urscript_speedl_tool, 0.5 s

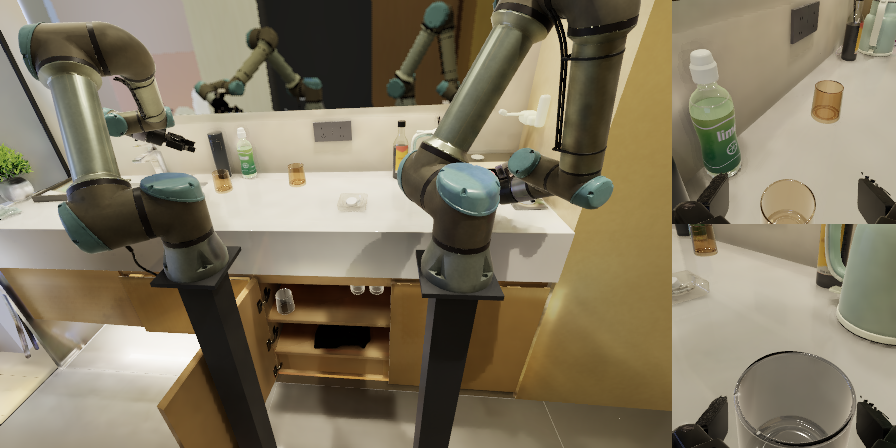R 421 513 1007, -53 50 68, 79 0 61, 87. L -604 363 1323, 80 50 34, 39 0 -92, 88. Camera 574, -3 50 87, 100 6 0

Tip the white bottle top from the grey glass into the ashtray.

speedl(in_tool([0.100, 0.000, -0.130, 0.00, 0.00, 0.00]), a=5) # right
rq_move(0) # right
speedl(in_tool([0.000, 0.000, 0.000, 0.00, 0.00, 0.00]), a=5) # left
rq_move(1) # left
